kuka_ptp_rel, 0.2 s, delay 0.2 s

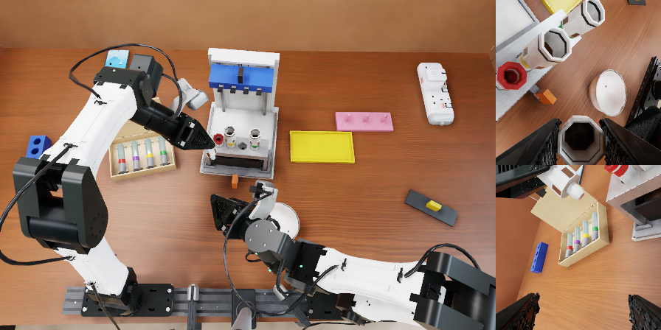R joints 68 69 18 30 24 66, 197 35 160, 71 63 -32, 16 -58 -80, 56. L joints -9 105 86 -70 48 31, 322 79 198, -8 -74 -67, -62 -49 62, 25. Camera -44 -21 886, 41 1 -91, 1 -100 0

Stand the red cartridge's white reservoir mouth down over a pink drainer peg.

R: PTP_REL {A1 -1.68, A2 4.97, A3 -1.24, A4 7.35, A5 -2.04, A6 0.46}
L: PTP_REL {A1 1.13, A2 -2.17, A3 -4.76, A4 1.66, A5 2.91, A6 -11.11}
L: GRIP(0.0)
